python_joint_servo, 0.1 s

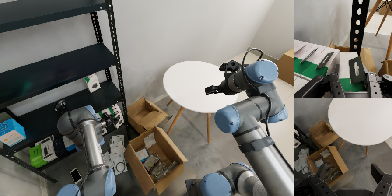R joints -73 -53 -111 -76 81 15, 376 -397 1207, 52 -1 -86, -2 -100 0, 88. L joints -70 -175 -90 39 37 38, 724 228 542, 67 -60 -43, -67 -75 0, 43. Camera -114 -15 1759, 66 -4 -75, -7 -100 -1
right.servo_j([-1.272, -0.929, -1.943, -1.319, 1.410, 0.266])
right.gripper.move(0.088)
left.servo_j([-1.219, -3.053, -1.564, 0.688, 0.648, 0.658])
left.gripper.move(0.043)

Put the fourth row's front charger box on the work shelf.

left.servo_j([-1.217, -3.049, -1.571, 0.691, 0.647, 0.659])
left.gripper.move(0.002)
